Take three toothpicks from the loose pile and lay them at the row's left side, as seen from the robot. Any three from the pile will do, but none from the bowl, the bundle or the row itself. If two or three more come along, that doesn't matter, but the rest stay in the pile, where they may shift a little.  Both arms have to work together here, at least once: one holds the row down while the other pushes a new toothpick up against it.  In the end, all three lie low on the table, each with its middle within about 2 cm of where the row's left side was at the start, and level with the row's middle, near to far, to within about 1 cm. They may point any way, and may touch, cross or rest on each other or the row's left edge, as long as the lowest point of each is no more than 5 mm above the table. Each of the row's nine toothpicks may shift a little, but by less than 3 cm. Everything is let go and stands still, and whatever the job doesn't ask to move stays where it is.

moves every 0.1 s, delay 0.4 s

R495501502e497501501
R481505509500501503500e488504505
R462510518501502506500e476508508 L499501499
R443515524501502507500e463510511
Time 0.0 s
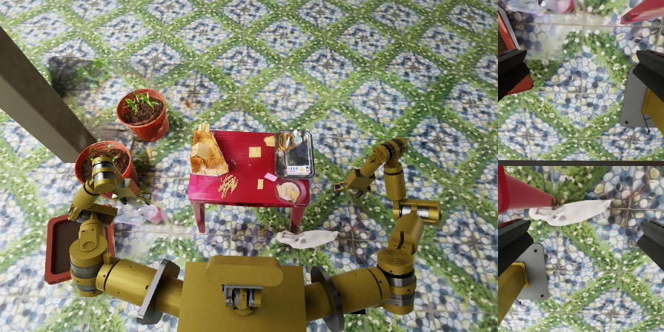C562 R624805371499600499600501497091e657754335 L384804360498600500600502499092e348757334

R427517527500502508500e451510514
R413518528500502508500e441508515
R401518526501500507500e432505513
R393517521502498505500e424500510
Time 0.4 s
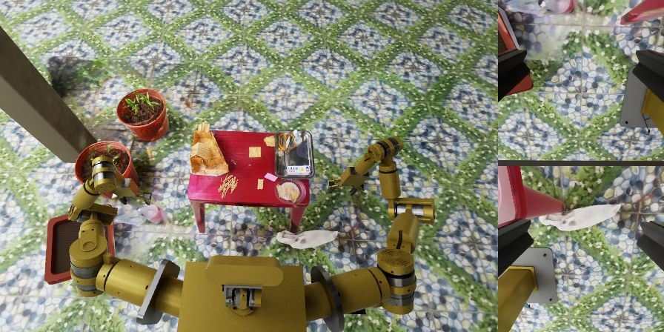C562 R612809379493600500600507494091e648756337 L384804360498600500600502499092e348757335

R389515514503497503500e419495505
R388510507505494500500e417488500
R389505501508492498500e417482494
R394500495510490497500e421478487
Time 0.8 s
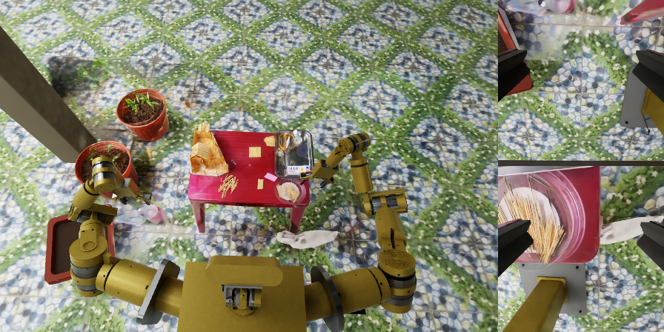C562 R576817392484599503598516491091e624757342 L384804360498600500600502499092e348757335

R401494490512488496500e426475481
R409489487514488496500e433473477
R420484486514488496500e442473475
R433482487514488496500e451474475
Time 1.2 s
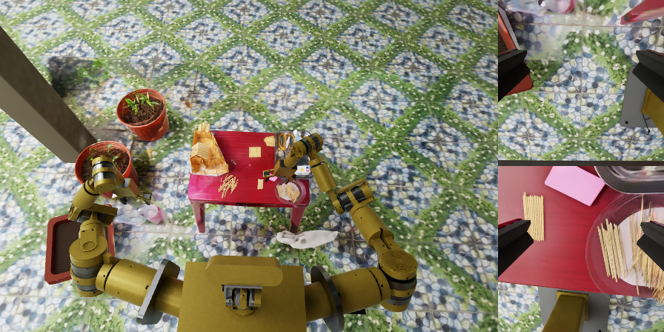C562 R533822397487598512599514500091e593752341 L384804360498600500600502499092e348757334

R444481487513490497500e461478477
R459484490510492497500e472483481
R476489493506495498500e483488488
R489494496502498500500e493495495
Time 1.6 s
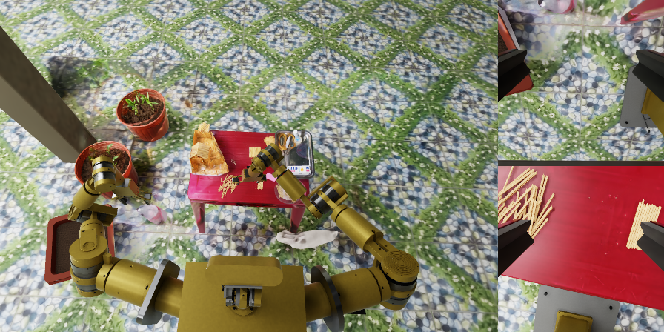C562 R502817394490595529598505517091e570744334 L384804360498600500600502499092e348757334

R497497500
hold
hold
hold
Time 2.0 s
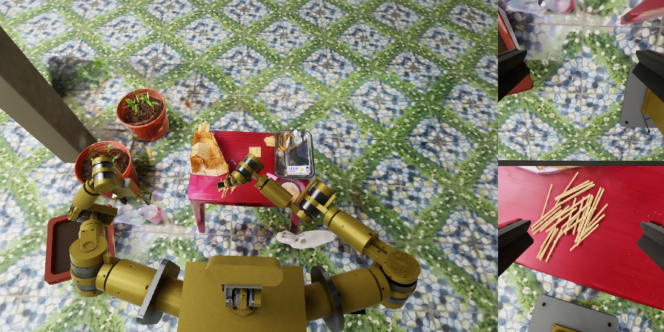C562 R490813391490592537597501524091e561738329 L384804360498600500600502499092e348757334

R499503500501499500460
R499508500501498500460
R499511500501498500460
R499510500500498500460
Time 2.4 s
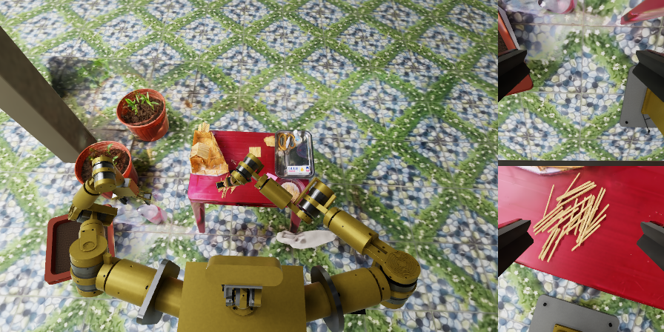C562 R490813391490592537597501524091e561739329 L384804360498600500600502499092e348757334

R500506500500498499460e502498503
R500505500501499500467
R500505502501499500486
R500506500
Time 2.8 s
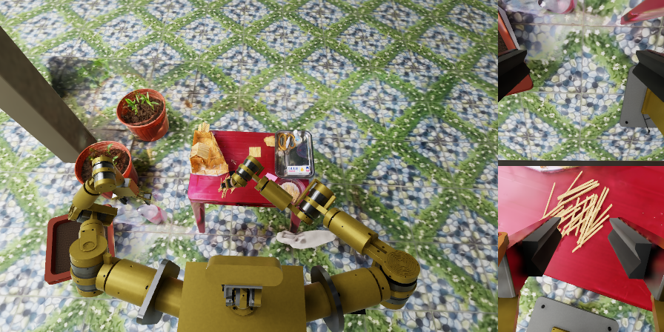C562 R489816392488592538596501527033e562741329 L384804360498600500600502499092e348757334

R499505500500499500500
R499505500
R500506500501499500500
R500505500
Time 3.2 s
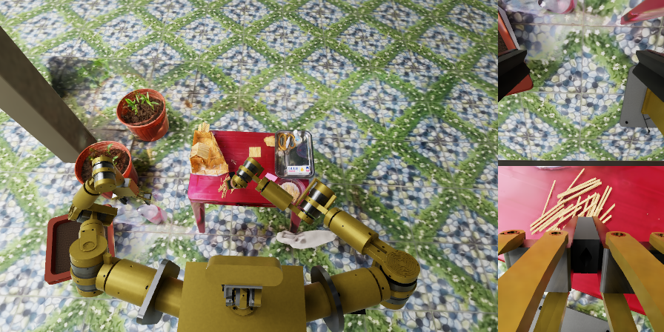C562 R490819392488592539596500528000e563742329 L384804360498600500600502499092e348757334

R500504500500499500500e503496504
R499504500e502495504
R502502504501499499500
R500502500
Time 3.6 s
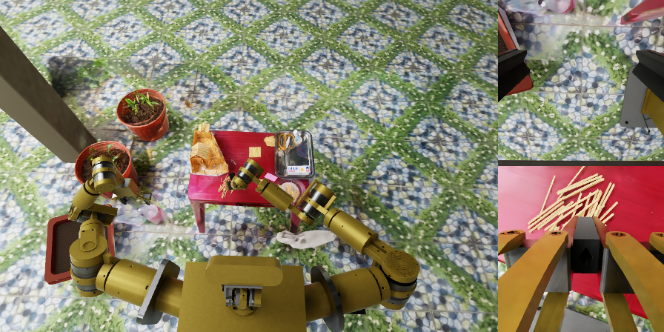C562 R489821392487591539595501530000e563743329 L384804360498600500600502499092e348757334

R499502500
R499502500
R500502500500499500500
R500502500
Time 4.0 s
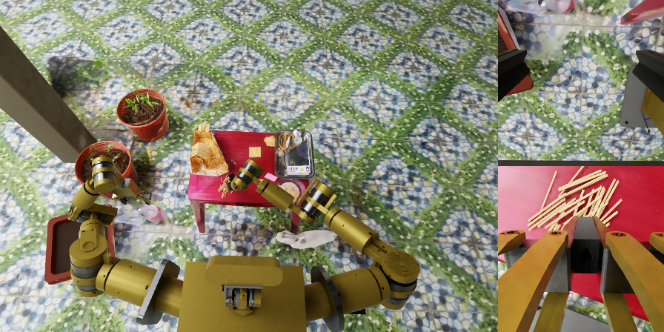C562 R489822391487591539595501531000e564742330 L384804360498600500600502499092e348757334

R500502500
R500502500
R500503500501499500500
R500503500
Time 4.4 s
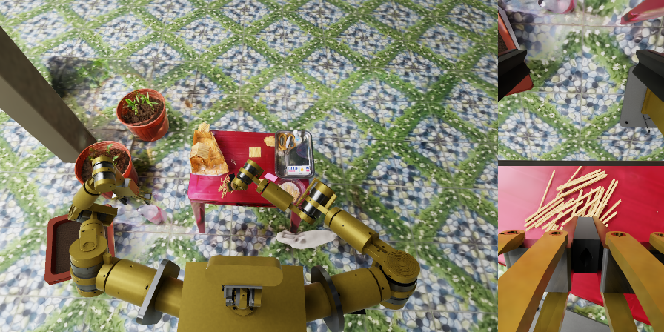C562 R489823392487591539595500531000e564743330 L384804360498600500600502499092e348757334

R500503500e502497503
R500502500e501495503
R501501502
hold
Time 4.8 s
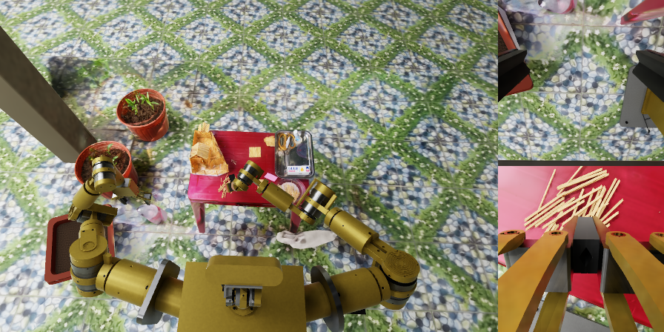C562 R489824392486591539595500532000e564743330 L384804360498600500600502499092e348757334

hold
hold
hold
hold
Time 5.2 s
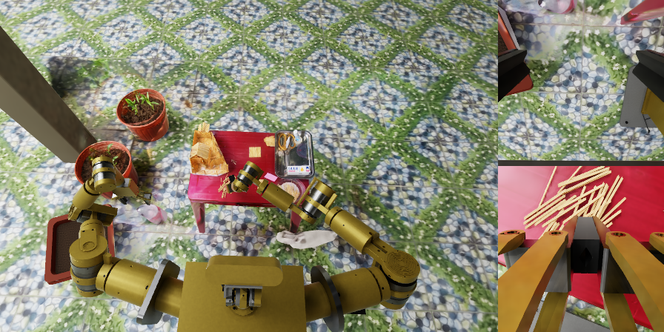C562 R488825392486591539594500533000e565743330 L384804360498600500600502499092e348757334

R500500500
R500502501
R500503501
R500503500
hold
R500502500
R500501501
R500501501
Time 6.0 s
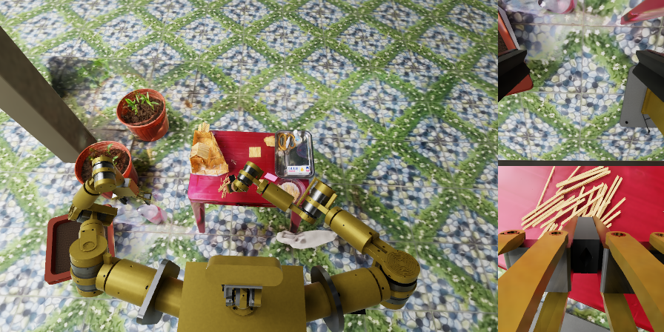C562 R489826392486591539595500532000e565743330 L384804360498600500600502499092e348757334

R499502501
R499502501
R501501500499499500500
R503501500498499500500
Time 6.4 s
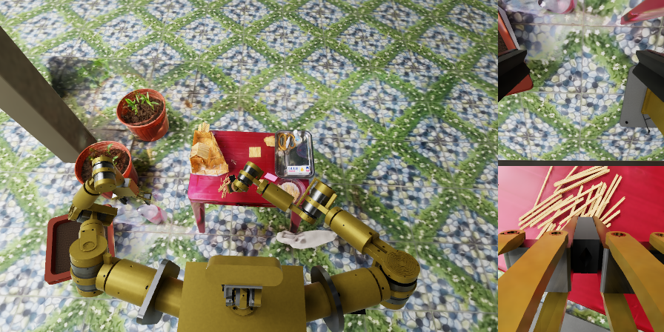C562 R489827392486591539595500532000e565743330 L384804360498600500600502499092e348757334

R503501500498499499500
R504500501
R504500500498500499500
R504501501
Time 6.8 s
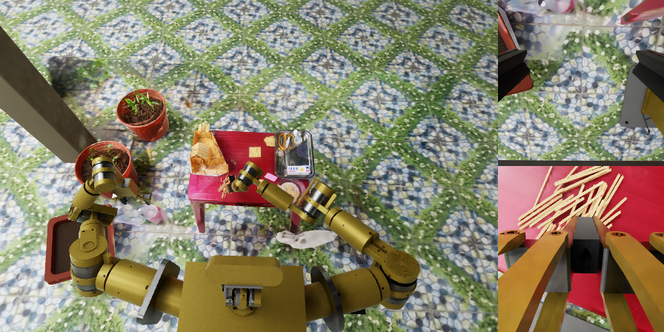C562 R489827392486591538594501533000e565743330 L384804360498600500600502499092e348757334

R503500501498500499500
R504501501498499499500
R505500500497499499500
R505501501497500499500
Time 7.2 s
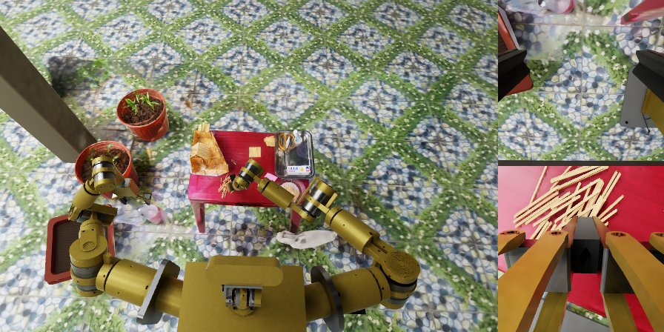C562 R490827393487592536594500534000e565741331 L384804360498600500600502499092e348757334

R505501501497500499500
R505500500497500499500
R506499501497500499500
R506500501
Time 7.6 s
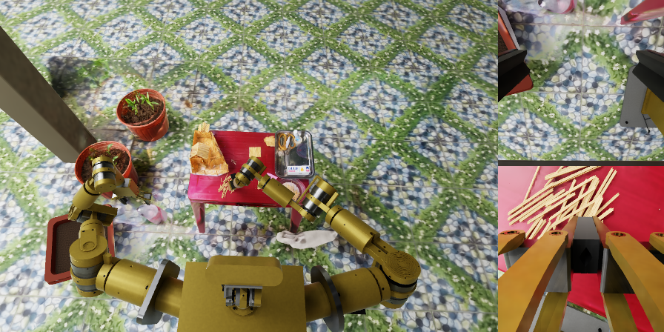C562 R492828393488594532594501535000e564739331 L384804360498600500600502499092e348757334

R505500500499499499500
R506501501e504499504
R505501501
R507500502
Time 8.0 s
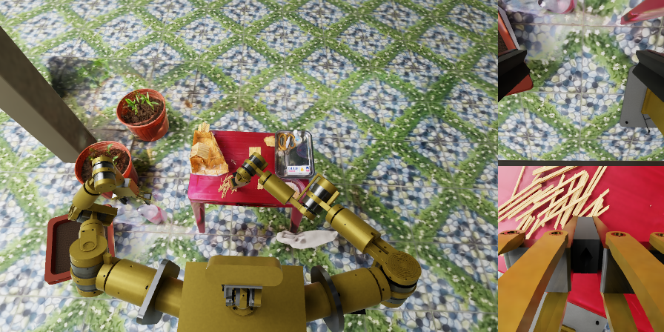C562 R494828393489595529594500535000e564736332 L384804360498600500600502499092e348757334

R506501501
R506502501499499500500
R506502501
R507502501
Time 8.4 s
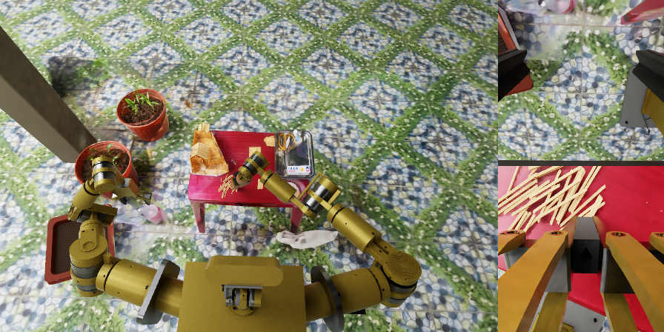C562 R496828393489595528593500536000e566737333 L384804360498600500600502499092e348757334

R507502501
R508502501
R509501500500499500500
R512501501
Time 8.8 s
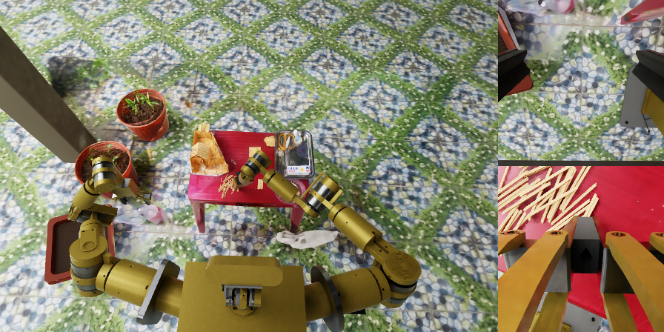C562 R498828393489596527593500537000e569739335 L384804360498600500600502499092e348757334

R513502501500499500500
R513501501
R513501501500499500500
R512501501500498500500
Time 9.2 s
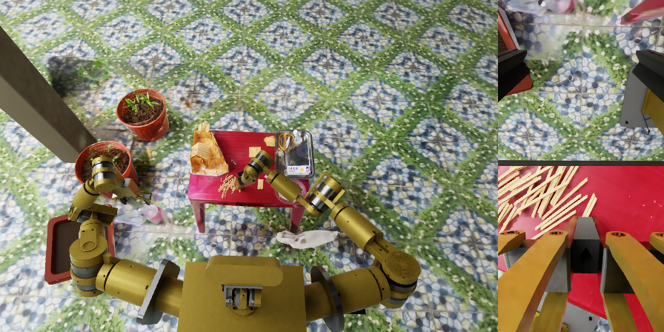C562 R501828393488596527592501538000e573742336 L384804360498600500600502499092e348757334

R512502501
R513502501
R513502502500499500500
R512502502
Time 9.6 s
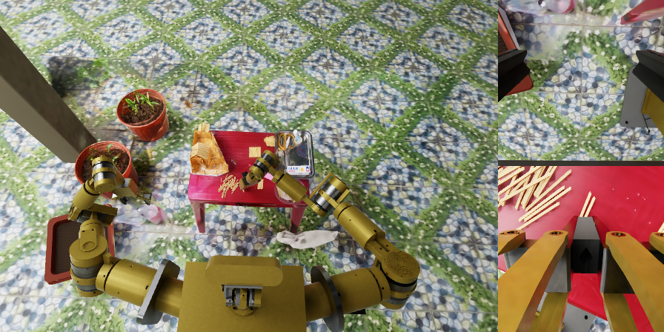C562 R506828393487595527592501540000e579746338 L384804360498600500600502499092e348757334

R508502501
R507502501500499499500
R508501501
R508501501
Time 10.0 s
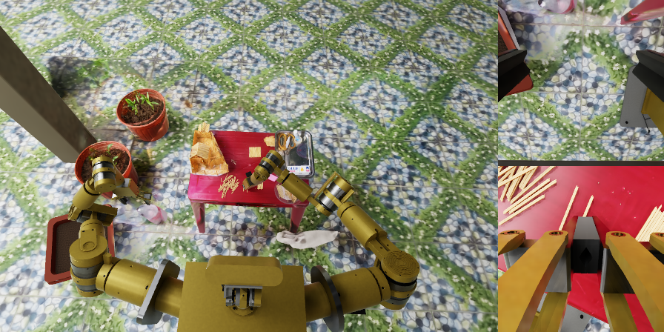C562 R510828393487595527591501541000e583748340 L384804360498600500600502499092e348757334

R507501501
R507501502500499500500
R507501503
R507501504
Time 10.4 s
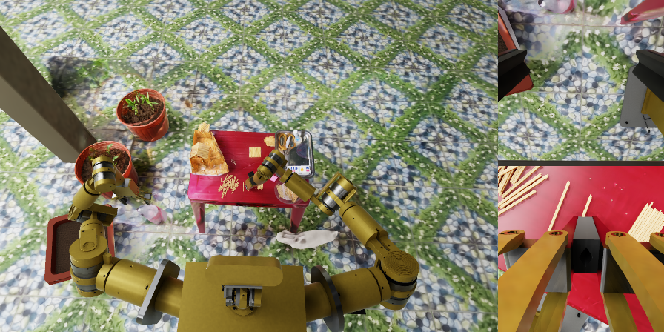C562 R512828393486595527591501542000e586749341 L384804360498600500600502499092e348757334

R505501504
R505501503500499500500
R504501503
R504501502
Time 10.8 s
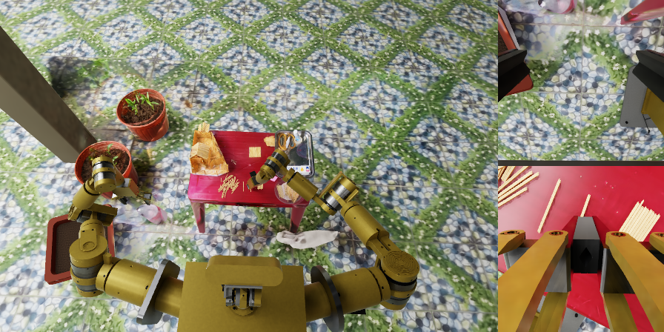C562 R514828394486595526590501543000e588750341 L384804360498600500600502499092e348757334

R503501502
R503501503
R503500503
R503500502
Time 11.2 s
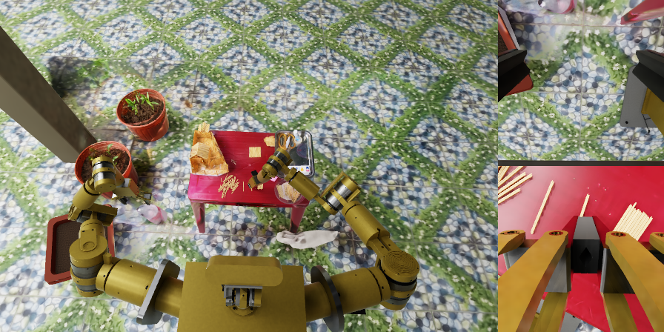C562 R516828395486595527590501544000e590750342 L384804360498600500600502499092e348757334

R503501502
R502501502
R502500503500499499500
R502500502
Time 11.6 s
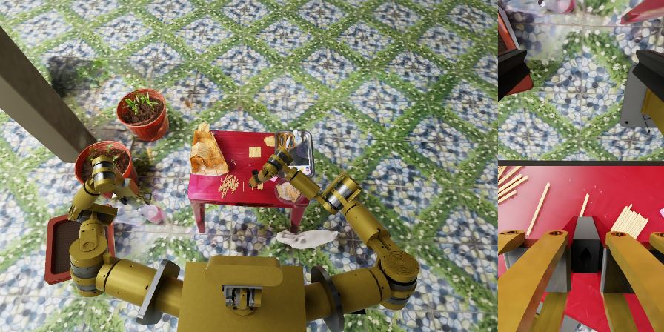C562 R516828396486595526590501544000e590750342 L384804360498600500600502499092e348757334

hold
R501501501
R502501502
R502500503
